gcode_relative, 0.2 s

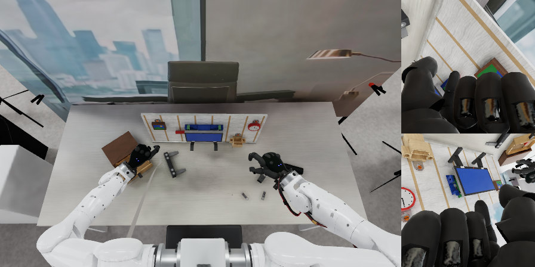R 358 -206 279, 5 85 -52, -99 -2 -14, 24, tips -18 -132 192, -8 -160 191, -19 -118 105, -9 -115 98, 5 -116 88. L 488 235 143, 47 -42 -78, 67 -41 62, 24, tips -18 139 199, -12 165 191, -13 122 113, 1 121 103, 13 122 91. Camera 22 -5 1233, 45 1 -89, -2 -100 -2

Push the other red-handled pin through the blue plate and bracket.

T1 G91 G1 X0.0 Y0.0 Z0.0 A0.0 B0.0 C0.0 S24.9
T2 G91 G1 X-11.2 Y23.5 Z-11.7 A4.1 B5.8 C-3.5 S25.4
